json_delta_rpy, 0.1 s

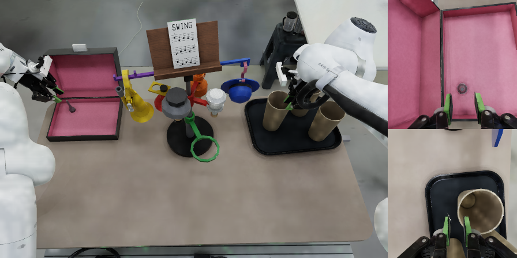R 591 -331 202, 5 26 -96, 100 3 6, 24. L 723 517 104, 1 -49 -87, -100 -1 0, 37. Camera -1 -8 982, 54 0 -84, -2 -100 -1

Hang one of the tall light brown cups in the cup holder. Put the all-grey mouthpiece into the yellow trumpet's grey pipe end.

{"right": {"position": {"x": 1.7, "y": 0.9, "z": -9.2}, "grip": 0.29}, "left": {"position": {"x": 0.7, "y": -3.2, "z": -9.0}, "grip": 0.42}}
